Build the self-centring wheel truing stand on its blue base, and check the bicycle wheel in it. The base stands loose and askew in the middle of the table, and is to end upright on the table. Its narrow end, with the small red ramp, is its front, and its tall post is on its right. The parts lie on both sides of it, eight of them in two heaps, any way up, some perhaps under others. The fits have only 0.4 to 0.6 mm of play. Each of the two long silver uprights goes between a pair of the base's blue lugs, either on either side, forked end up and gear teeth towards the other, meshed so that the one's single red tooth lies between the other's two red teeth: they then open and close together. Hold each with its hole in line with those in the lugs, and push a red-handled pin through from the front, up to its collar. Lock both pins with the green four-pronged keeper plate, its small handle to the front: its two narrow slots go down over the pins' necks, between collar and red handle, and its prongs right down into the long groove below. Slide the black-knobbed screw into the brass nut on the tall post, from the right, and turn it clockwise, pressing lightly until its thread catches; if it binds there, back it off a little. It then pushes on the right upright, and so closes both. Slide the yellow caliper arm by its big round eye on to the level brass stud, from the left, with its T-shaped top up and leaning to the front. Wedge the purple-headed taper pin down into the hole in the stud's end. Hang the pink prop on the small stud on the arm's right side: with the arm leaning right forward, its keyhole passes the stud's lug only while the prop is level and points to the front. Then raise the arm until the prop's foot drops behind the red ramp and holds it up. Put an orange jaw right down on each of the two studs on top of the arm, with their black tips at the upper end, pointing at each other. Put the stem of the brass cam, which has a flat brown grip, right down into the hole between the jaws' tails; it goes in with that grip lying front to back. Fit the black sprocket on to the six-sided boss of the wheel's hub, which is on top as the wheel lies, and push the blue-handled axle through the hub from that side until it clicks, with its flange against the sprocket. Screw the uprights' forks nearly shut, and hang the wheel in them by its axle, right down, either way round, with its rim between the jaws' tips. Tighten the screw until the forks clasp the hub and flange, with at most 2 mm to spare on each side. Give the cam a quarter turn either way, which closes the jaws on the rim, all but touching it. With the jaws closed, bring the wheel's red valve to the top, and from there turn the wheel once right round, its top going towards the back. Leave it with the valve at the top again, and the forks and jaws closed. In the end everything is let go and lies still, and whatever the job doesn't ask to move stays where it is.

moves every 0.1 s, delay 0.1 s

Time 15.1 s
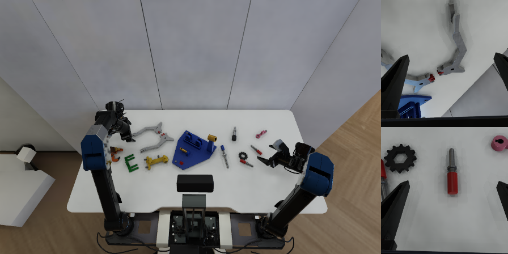C555 R590727368447553567578499563096 L420721396520592534465474590097

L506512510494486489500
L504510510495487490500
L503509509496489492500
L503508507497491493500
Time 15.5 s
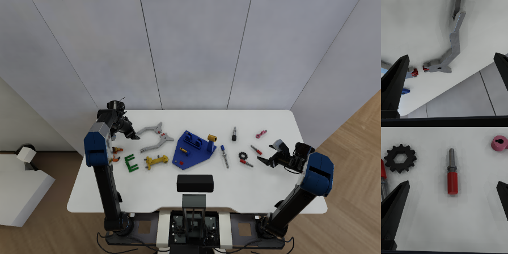C555 R590727368447553567578499563096 L422725399526591532446486583097

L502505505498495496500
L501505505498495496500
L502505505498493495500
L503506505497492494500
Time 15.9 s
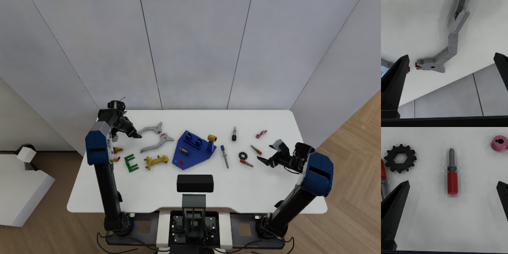C555 R590727368447553567578499563096 L423726401530590532438492578097

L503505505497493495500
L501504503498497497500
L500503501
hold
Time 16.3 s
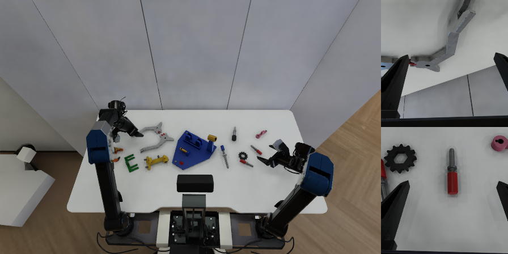C555 R590727368447553567578499563096 L424727403532589532434497575097

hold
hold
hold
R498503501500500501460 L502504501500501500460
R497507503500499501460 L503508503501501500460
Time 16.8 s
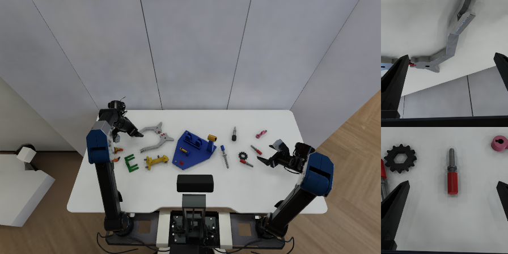C555 R590727368447552567578498563083 L424727403532589532434497575085

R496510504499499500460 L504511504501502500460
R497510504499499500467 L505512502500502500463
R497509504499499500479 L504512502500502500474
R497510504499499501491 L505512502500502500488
